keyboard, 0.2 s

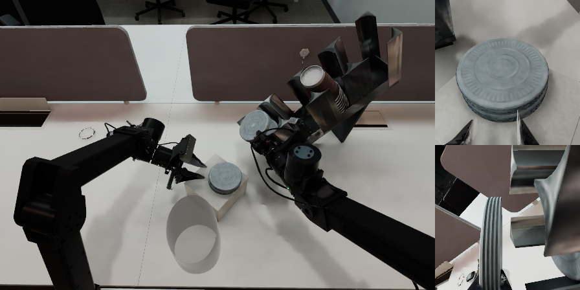R 111 504 416, -34 19 92, 64 77 8, 11. L -54 613 370, 89 43 -13, -15 0 -99, 35. Camera 733, -1 80 61, 100 1 0

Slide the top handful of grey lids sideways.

R> a2 f1 w9 x11 L> x1
